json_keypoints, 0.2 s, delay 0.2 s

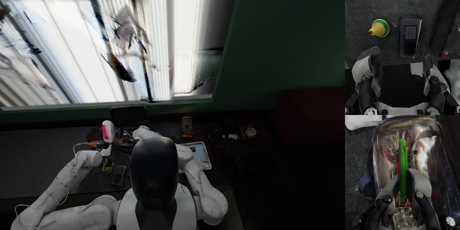R 541 262 125, 36 62 -69, 93 -27 25, 10. L 307 342 194, 30 -3 -95, -9 -100 0, 63. Camera -126 -67 1145, 65 -3 -76, -6 -100 -1
{"right": {"points": [497.6, 187.3, 207.4, 527.5, 266.3, 120.9, 555.4, 258.2, 128.3]}, "left": {"points": [270.1, 345.3, 308.8, 302.8, 300.7, 194.4, 310.4, 383.7, 194.6]}}

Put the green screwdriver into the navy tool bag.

{"right": {"points": [499.8, 191.9, 161.0, 534.0, 269.2, 75.2, 552.7, 263.9, 80.1]}, "left": {"points": [270.2, 345.4, 308.7, 302.9, 300.8, 194.3, 310.5, 383.9, 194.5]}}
